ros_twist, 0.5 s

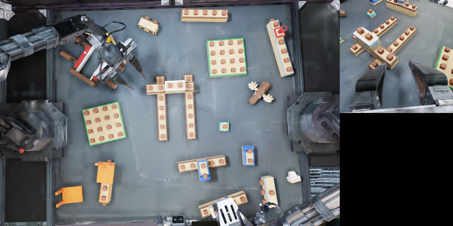R -269 -130 97, 0 1 -100, 96 29 0, 62. L 145 121 89, -64 -60 -48, -69 72 2, 43. Camera -8 15 856, 7 1 -100, -3 -100 -1

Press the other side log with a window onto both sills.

right_twist: {linear: {x: 0.009, y: 0.001, z: -0.050}, angular: {x: -0.02, y: 0.00, z: -0.02}}
right_gripper: {position: 0.063}
left_twist: {linear: {x: 0.000, y: 0.000, z: 0.000}, angular: {x: 0.00, y: 0.00, z: 0.00}}
left_gripper: {position: 0.045}
